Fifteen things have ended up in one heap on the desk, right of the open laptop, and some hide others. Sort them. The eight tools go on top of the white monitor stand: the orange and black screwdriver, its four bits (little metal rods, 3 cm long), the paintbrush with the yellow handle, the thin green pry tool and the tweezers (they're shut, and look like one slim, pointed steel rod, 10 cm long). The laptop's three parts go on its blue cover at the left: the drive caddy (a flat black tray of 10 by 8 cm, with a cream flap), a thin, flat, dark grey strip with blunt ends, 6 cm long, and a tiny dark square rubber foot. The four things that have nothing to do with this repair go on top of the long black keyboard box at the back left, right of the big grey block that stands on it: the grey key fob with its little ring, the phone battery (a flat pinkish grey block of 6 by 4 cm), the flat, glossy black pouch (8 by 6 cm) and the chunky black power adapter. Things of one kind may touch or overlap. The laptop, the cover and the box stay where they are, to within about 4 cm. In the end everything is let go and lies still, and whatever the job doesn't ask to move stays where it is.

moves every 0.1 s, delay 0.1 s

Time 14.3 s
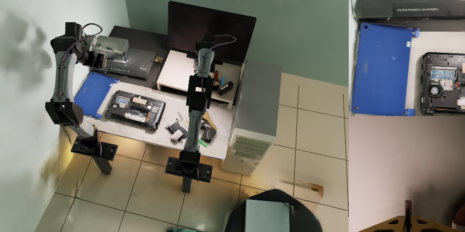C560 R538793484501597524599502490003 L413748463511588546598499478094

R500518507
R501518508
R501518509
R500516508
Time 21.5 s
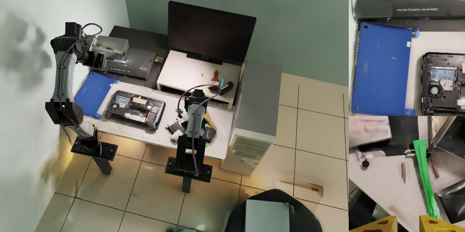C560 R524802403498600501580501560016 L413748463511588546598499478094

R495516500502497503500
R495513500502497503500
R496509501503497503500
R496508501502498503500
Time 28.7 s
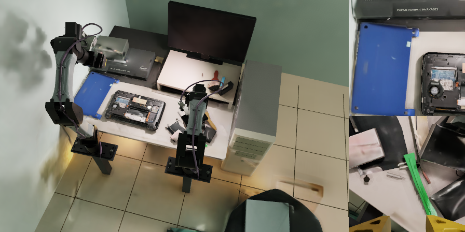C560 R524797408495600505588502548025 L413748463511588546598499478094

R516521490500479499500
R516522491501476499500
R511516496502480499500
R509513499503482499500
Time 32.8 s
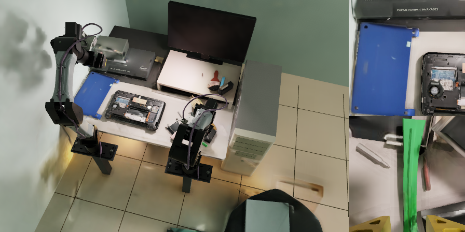C560 R532816403494600503565502576025 L413748463511588546598499478094

R499507503
R499508502
R499508503
R499508502
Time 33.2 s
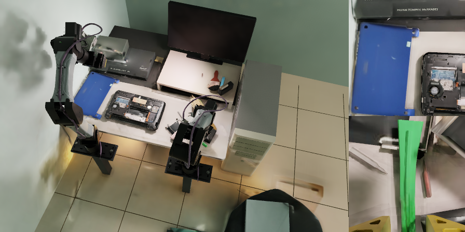C560 R532818403494600503566502575025 L413748463511588546598499478094

R500500500
hold
R500499500
R500498501
R500497501
R500497501
R500497501501500500475
R500497501501500500475
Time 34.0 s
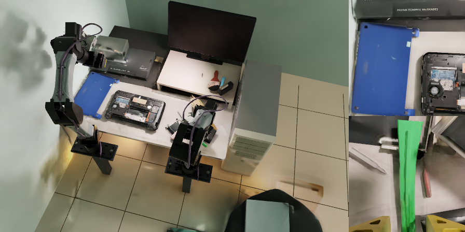C560 R532818403494600503566501575017 L413748463511588546598499478094

R500498501500500500490
R500498501
R500498501
R500498501
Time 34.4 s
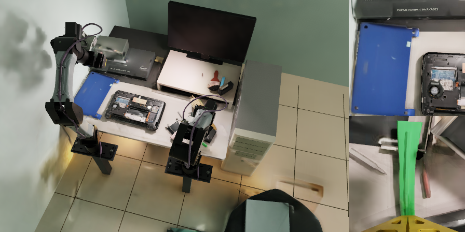C560 R532818403494600503566501575000 L413748463511588546598499478094

R500492501
R500485501
R500475501
R501467503
R500462503501503499500
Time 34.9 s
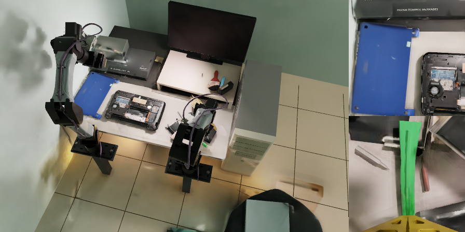C560 R532814404494600503566502575000 L413748463511588546598499478094

R499460502500506500500
R498460503499511500500
R497460505498516500500
R496462508498520500500
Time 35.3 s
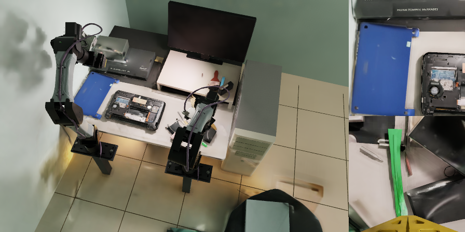C560 R533803407495600506570499571000 L413748463511588546598499478094

R497464509497524500500
R498471507496523500500
R499476505496521500500
R501485500497515499500
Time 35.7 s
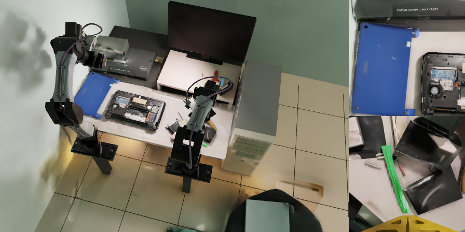C560 R531792411495600506582500557000 L413748463511588546598499478094

R502492498498509499500
R502496497498505498500
R502496499499503498500
R503496500500502498500
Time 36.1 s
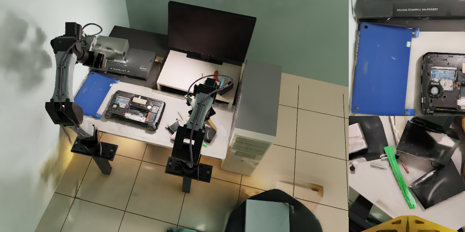C560 R531790411494600504587503549000 L413748463511588546598499478094

R503496501
R503496502
R503496502
R503496502
R503496502
R503496502
R503497502
R502498501
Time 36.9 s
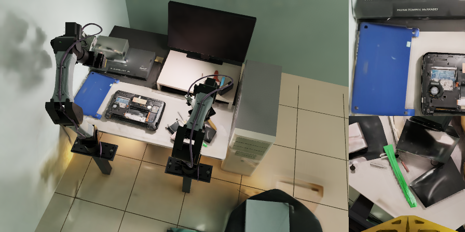C560 R531789411495600504588502548000 L413748463511588546598499478094

hold
hold
hold
R502501500501504499540
R504503500503508498540
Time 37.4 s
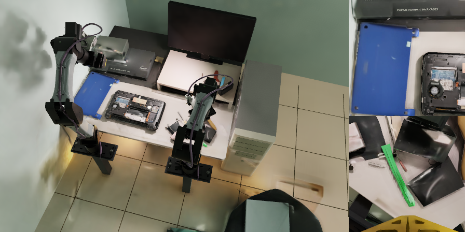C560 R531789411496600505588501548007 L413748463511588546598499478094

R507507499505514497540
R510510499507519497539
R511513498509522497532
R513514500510525497513
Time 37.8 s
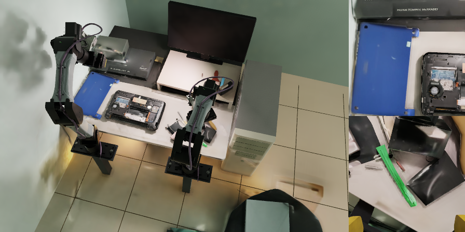C560 R532791410499600508593498537071 L413748463511588546598499478094

R514514501511525497500
R514514503511526497500
R515514504512526498500
R515514504513526498500
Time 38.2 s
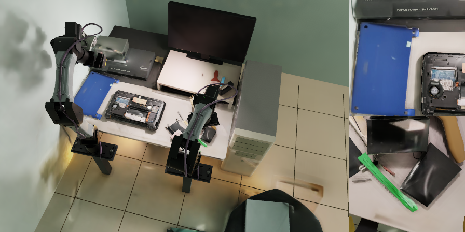C560 R535795409504599515599494514077 L413748463511588546598499478094

R516514504514526498500
R515514505514525499500
R516514505515525499500
R516515506515525500500
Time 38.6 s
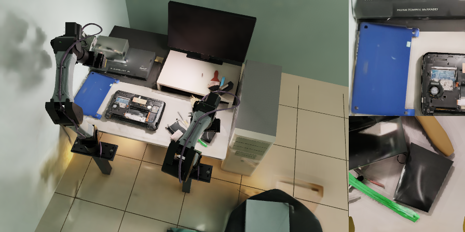C560 R539799408509597523599493488077 L413748463511588546598499478094

R515515506515523500500
R513514507514520500500
R511512508513516500500
R509508509511511500500
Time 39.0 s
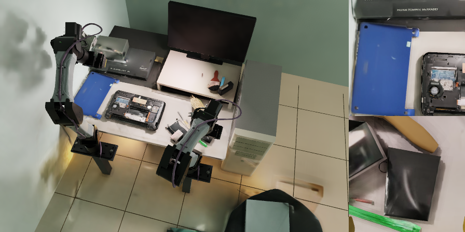C560 R542805407515594530594496466077 L413748463511588546598499478094

R507506509509508500500
R506506508508505500500
R505508507507504500500
R505510506507504500500
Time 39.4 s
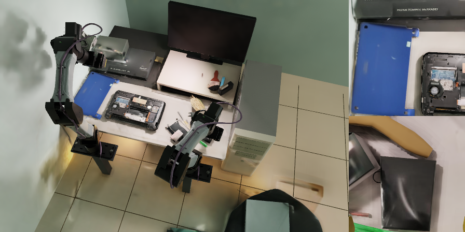C560 R543807408517593533591498459077 L413748463511588546598499478094

R504509506507504499500
R504506506506503499500
R504502506505502499500
R504500506505501498500
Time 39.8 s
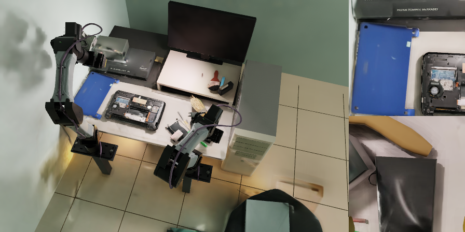C560 R543810407517592534590500456077 L413748463511588546598499478094

R503500505504501499500
R503501505504501499500
R503501504504501499500
R503501504504501499500
R502501504504501499500
R502501504504501499500
R502501504504500499500
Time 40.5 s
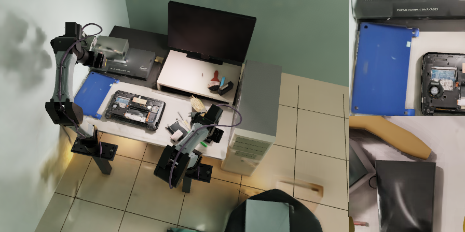C560 R544809408517592535590500455077 L413748463511588546598499478094

R502501504503500499500
R502501504503500499500
R502501504503500499500
R503501504503500499500
R503501504503500499500
R502502503503500499500
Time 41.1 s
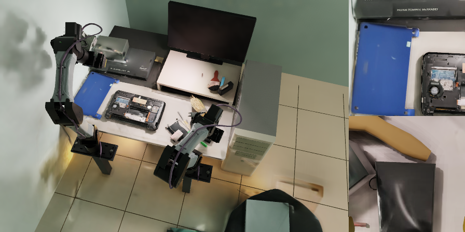C560 R544809408518592536589500455077 L413748463511588546598499478094

R501502502
R501502502
R501501502
R502501502
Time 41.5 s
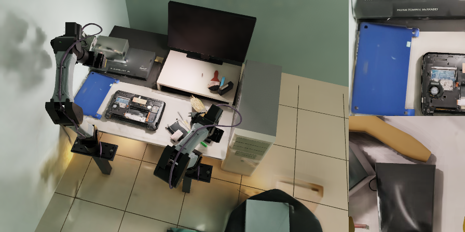C560 R544809408518592536589500455077 L413748463511588546598499478094

R502501502
R502501502
R501501502
R501501502
R501501502
R501501502
R501501502
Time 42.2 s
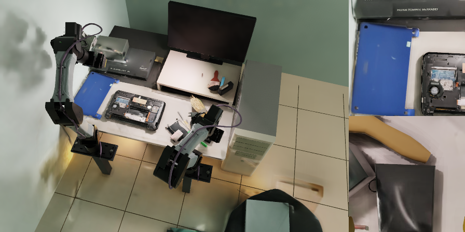C560 R544809408518591537589500455077 L413748463511588546598499478094

R501501502
R500507502
R500513502501501500500
R499520502
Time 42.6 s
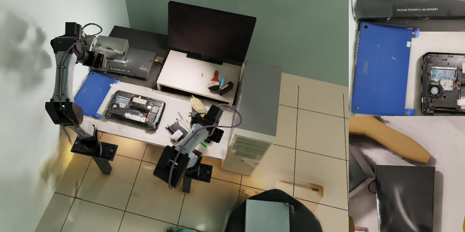C560 R544810409518591537589500455077 L413748463511588546598499478094

R499522504501502500500
R501518505502502499500
R502514505502502498500
R504510506503502497500
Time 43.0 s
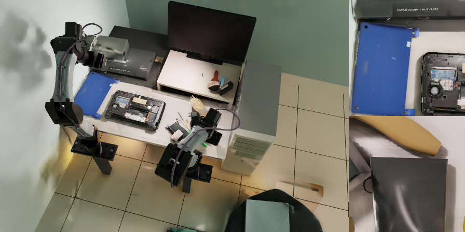C560 R543817408517592536589502454077 L413748463511588546598499478094

R504509505503501497500
R504507504502501498500
R503504503
R503501503501501498460
